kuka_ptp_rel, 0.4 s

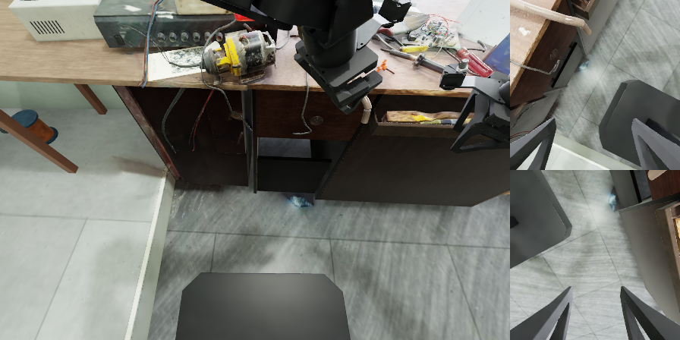R joints -48 68 51 -106 -77 31 87, 466 -332 93, 6 9 -99, 89 -45 1, 49. L joints 101 -7 -110 99 108 23 -46, 524 -108 140, 17 -34 -93, -90 -44 0, 79. Torso joints 100. Base. Camera 217 26 410, 49 1 -87, 1 -100 0

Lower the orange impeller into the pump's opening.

R: GRIP(49.7)
L: GRIP(79.8)
SET_base({forward 19.8, left -1.9, turn_left 0.26})
